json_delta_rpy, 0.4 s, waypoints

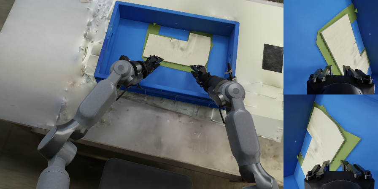R 714 -85 35, 58 45 -68, -54 -41 -73, 31. L 715 65 40, 62 -41 -67, 56 -37 74, 31. Camera 166 27 1137, 32 7 -94, 23 -97 0

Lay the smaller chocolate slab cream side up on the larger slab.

{"right": {"position": {"x": 2.0, "y": -7.5, "z": -1.2}, "rotation": {"roll": -0.4, "pitch": 0.1, "yaw": -0.7}, "grip": 0.36}, "left": {"position": {"x": -2.3, "y": 3.3, "z": -4.1}, "rotation": {"roll": 0.5, "pitch": 0.3, "yaw": 0.1}}}
